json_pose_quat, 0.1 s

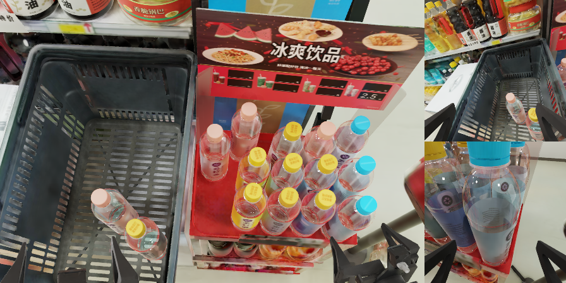R 378 -226 111, 94 1 -34, 1 -100 -1, 99. L 425 220 359, 95 -1 -30, -11 -94 -31, 99. Camera 309 70 870, 39 -10 -92, -24 -97 0
{"right": {"position": [0.378, -0.226, 0.111], "rotation": [0.006, -0.818, 0.000, -0.575], "gripper": 0.099}, "left": {"position": [0.425, 0.220, 0.359], "rotation": [0.097, -0.794, 0.138, -0.584], "gripper": 0.099}}

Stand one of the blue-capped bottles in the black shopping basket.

{"left": {"position": [0.425, 0.210, 0.357], "rotation": [0.087, -0.794, 0.145, -0.583], "gripper": 0.059}}
